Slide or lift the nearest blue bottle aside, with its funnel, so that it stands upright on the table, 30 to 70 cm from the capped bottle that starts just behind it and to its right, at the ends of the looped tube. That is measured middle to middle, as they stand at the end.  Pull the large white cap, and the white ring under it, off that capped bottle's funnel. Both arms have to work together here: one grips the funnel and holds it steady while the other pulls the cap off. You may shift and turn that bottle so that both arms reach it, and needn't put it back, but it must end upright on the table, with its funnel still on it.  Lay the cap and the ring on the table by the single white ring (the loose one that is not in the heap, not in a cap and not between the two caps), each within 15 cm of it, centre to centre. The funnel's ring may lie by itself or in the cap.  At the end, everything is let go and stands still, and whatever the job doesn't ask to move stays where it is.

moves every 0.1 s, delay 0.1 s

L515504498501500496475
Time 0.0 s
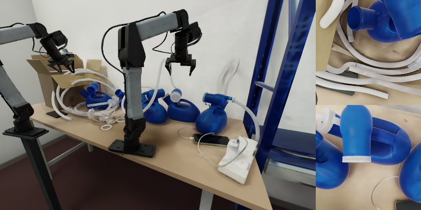C520 R529519425510588546597501477098 L352520469510589544597501475098

L529508496502500492475
L541511494503500489487
L529504497504498490500
L529499499506496488500
L532498499507495486500
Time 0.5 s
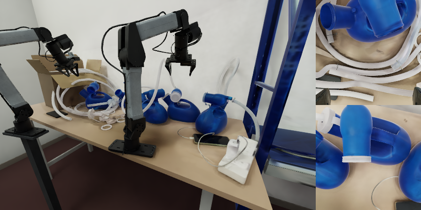C520 R529519425510588546597501477098 L363525467517588543596495472074

L540502496507496485500
L529500499505496488500
L529499502506494488500
L532499503507494487500
L540503499507495486500
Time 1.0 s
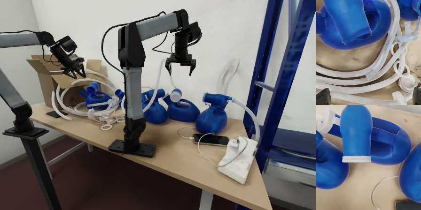C520 R529519425510588546597501477098 L375528464528584547595484472074

L529499501505495488500
L529497504506494487500
L533498504506494486500
L541505501506496486500
L531502502505496489500
